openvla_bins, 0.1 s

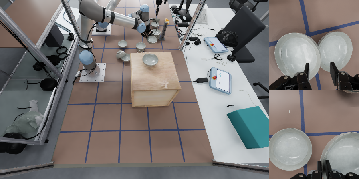R 139 -559 1249, 17 47 87, 98 -9 -15, 10. L 302 -1018 1559, -7 75 65, -16 64 -75, 40. Camera 997, 2 -48 -88

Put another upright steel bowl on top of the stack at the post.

140 110 134 129 120 107 0 128 128 128 128 128 128 116
